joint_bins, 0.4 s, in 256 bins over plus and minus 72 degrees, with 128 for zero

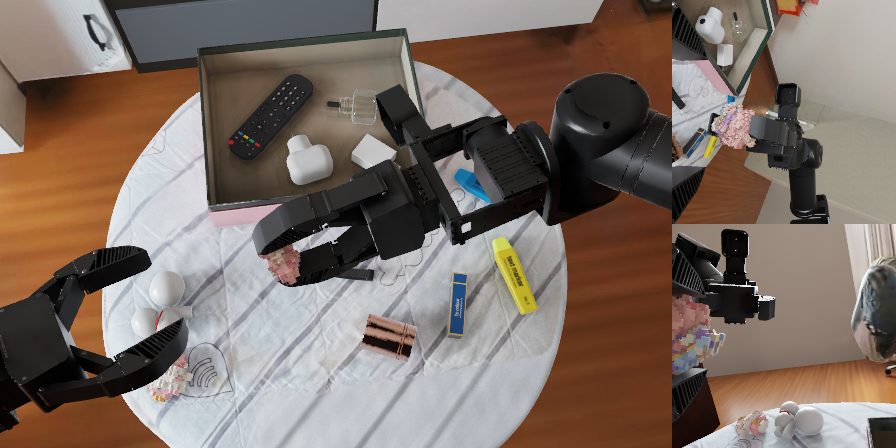R joints -65 -43 82 -88 -160 54 -1, 366 54 190, -17 97 -16, -17 -19 -97, 58. L joints -75 92 -111 -127 72 -18 -28, 348 144 203, 36 -92 -14, -89 -39 25, 84. Camera 157 28 754, 38 -7 -92, -17 -99 0

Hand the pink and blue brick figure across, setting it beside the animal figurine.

136 136 120 135 132 133 137 45 136 104 123 147 131 95 120 228
